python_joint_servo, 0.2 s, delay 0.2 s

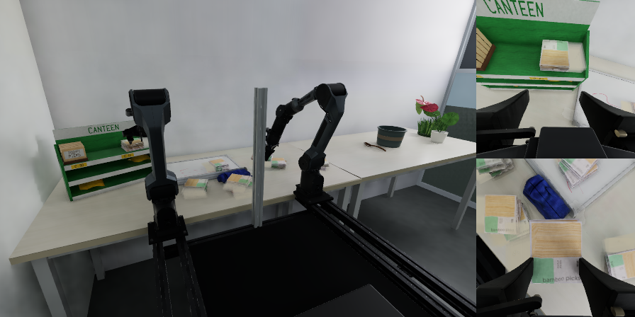R joints 9 73 -38 18 47 -55, 222 -211 129, 19 23 -95, 78 -62 0, 69. L joints 1 75 -48 28 24 -41, 358 344 228, 68 22 -70, 31 -95 0, 87. Camera -714 328 519, 86 -36 -36, -38 -93 1
right.servo_j([0.164, 1.277, -0.659, 0.319, 0.827, -0.964])
right.gripper.move(0.069)
left.servo_j([0.013, 1.316, -0.839, 0.481, 0.412, -0.717])
left.gripper.move(0.087)

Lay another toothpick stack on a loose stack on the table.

right.servo_j([0.162, 1.270, -0.655, 0.329, 0.837, -0.978])
right.gripper.move(0.058)
left.servo_j([0.011, 1.313, -0.838, 0.476, 0.414, -0.716])
left.gripper.move(0.088)
